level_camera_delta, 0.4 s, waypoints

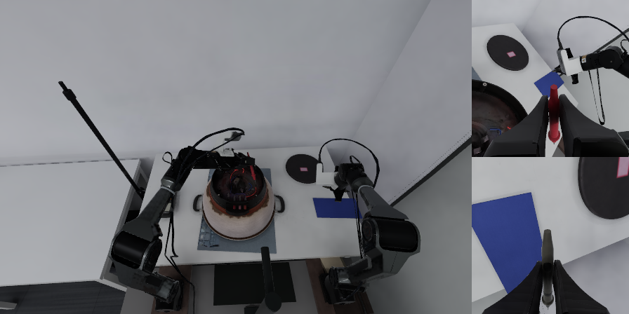R 403 767 476, 15 94 30, 19 -33 93, 9. L 34 549 451, 86 41 29, 50 -63 -59, 10. Camera 891, -2 76 65, 100 2 0

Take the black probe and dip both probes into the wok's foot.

R524553493474487489491 L500500499500500500490
